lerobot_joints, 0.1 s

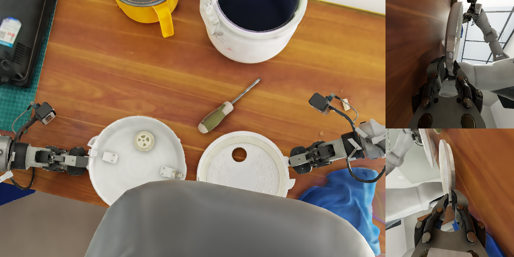R joints -22 -58 -25 -38 70 -48 84, 330 -167 53, -41 82 -40, 18 -36 -92, 6. L joints 83 -43 -55 -54 -49 -50 -81, 230 275 53, 14 -97 -20, 3 -20 98, 15. Camera 177 20 1048, 17 4 -98, 22 -98 0
{"right_j1.pos": -22.5, "right_j2.pos": -58.2, "right_j3.pos": -25.0, "right_j4.pos": -37.5, "right_j5.pos": 70.0, "right_j6.pos": -48.3, "right_j7.pos": 83.8, "right_grip.pos": 5, "left_j1.pos": 82.6, "left_j2.pos": -42.6, "left_j3.pos": -55.1, "left_j4.pos": -53.9, "left_j5.pos": -49.3, "left_j6.pos": -49.9, "left_j7.pos": -81.0, "left_grip.pos": 12}

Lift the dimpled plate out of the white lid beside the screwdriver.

{"right_j1.pos": -22.5, "right_j2.pos": -58.7, "right_j3.pos": -26.3, "right_j4.pos": -37.3, "right_j5.pos": 67.4, "right_j6.pos": -48.7, "right_j7.pos": 80.6, "right_grip.pos": 0, "left_j1.pos": 82.6, "left_j2.pos": -42.6, "left_j3.pos": -55.1, "left_j4.pos": -53.9, "left_j5.pos": -49.3, "left_j6.pos": -49.9, "left_j7.pos": -81.0, "left_grip.pos": 0}
